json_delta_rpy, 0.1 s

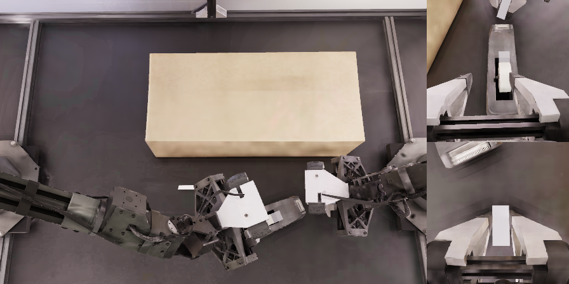R -25 -243 18, 0 26 -97, 100 -2 0, 17. L -61 -70 122, 24 -62 -75, -93 -36 0, 45. Camera -135 -5 815, 28 1 -96, -1 -100 -1

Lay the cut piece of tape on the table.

{"right": {"grip": 0.20}, "left": {"position": {"x": -0.6, "y": -3.4, "z": -1.5}, "rotation": {"roll": -0.3, "pitch": -0.2, "yaw": 0.4}, "grip": 0.72}}
